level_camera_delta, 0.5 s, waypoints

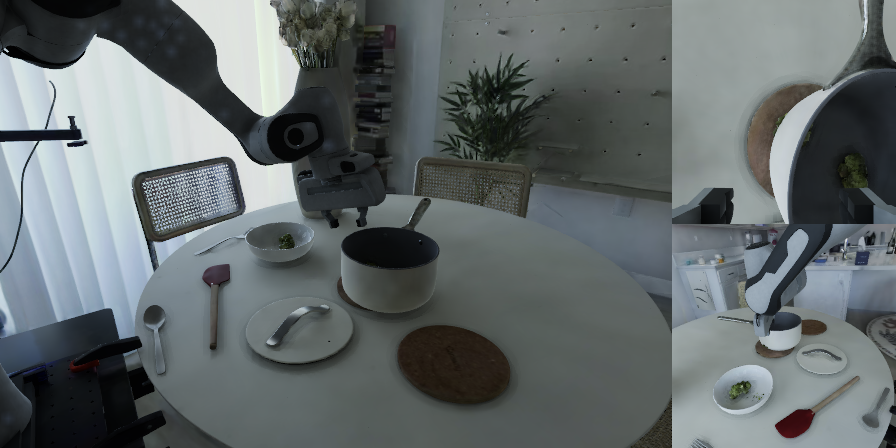R 21 337 820, 24 96 -10, 81 -26 -52, 59. Camera 484, 0 38 92, 100 1 0

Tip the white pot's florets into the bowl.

R509563493499498499502
